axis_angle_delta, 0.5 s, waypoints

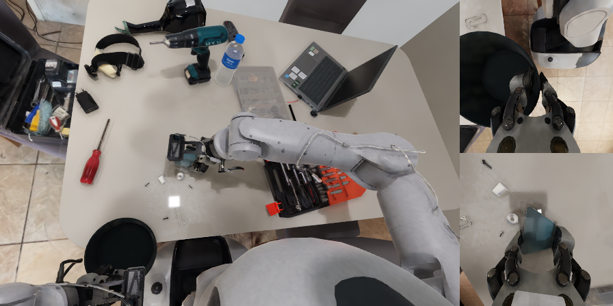R 371 112 25, 5 42 -90, 99 -11 0, 61. L 51 281 62, 1 -53 -85, -100 1 -1, 10. Camera 162 191 705, 31 -28 -91, -8 -96 27

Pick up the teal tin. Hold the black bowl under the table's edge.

right position: 0.0 0.0 0.1; rotation: -0.19 -0.11 0.98 0.8; gripper: 2.0
left position: -7.4 1.3 -0.8; rotation: 0.00 0.09 -1.00 8.3; gripper: 0.0
